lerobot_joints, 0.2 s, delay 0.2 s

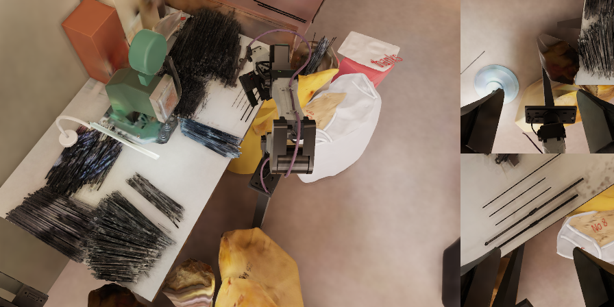R joints -64 53 30 -32 -17 -26, 129 -492 85, 50 -36 -79, -55 -84 3, 87. L joints 12 85 110 -87 6 11, 272 356 321, 47 0 -88, 0 -100 0, 87. Camera -101 194 1121, 19 -39 -90, -89 -45 0
{"right_j1.pos": -63.6, "right_j2.pos": 53.3, "right_j3.pos": 29.9, "right_j4.pos": -32.1, "right_j5.pos": -16.6, "right_j6.pos": -25.6, "right_grip.pos": 99, "left_j1.pos": 12.0, "left_j2.pos": 85.0, "left_j3.pos": 110.1, "left_j4.pos": -87.4, "left_j5.pos": 5.8, "left_j6.pos": 10.7, "left_grip.pos": 100}

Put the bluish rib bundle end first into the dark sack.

{"right_j1.pos": -40.7, "right_j2.pos": 47.9, "right_j3.pos": 26.8, "right_j4.pos": -35.5, "right_j5.pos": -7.1, "right_j6.pos": -12.8, "right_grip.pos": 100, "left_j1.pos": 12.0, "left_j2.pos": 85.0, "left_j3.pos": 110.1, "left_j4.pos": -87.4, "left_j5.pos": 5.8, "left_j6.pos": 10.7, "left_grip.pos": 100}
